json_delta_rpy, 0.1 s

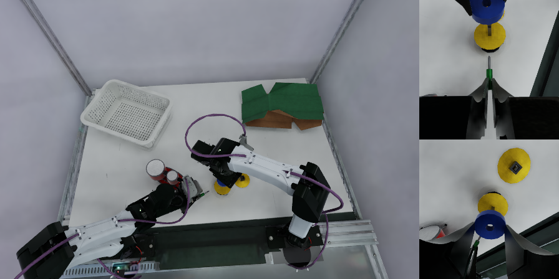R 209 -63 115, 24 -24 -94, -70 -71 0, 49. L 157 38 78, 39 -82 -42, -91 -43 0, 9. Camera -85 13 959, 48 -3 -88, -6 -100 0

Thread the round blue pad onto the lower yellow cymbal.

{"right": {"position": {"x": 0.0, "y": -0.2, "z": -0.5}, "grip": 0.08}, "left": {"grip": 0.00}}
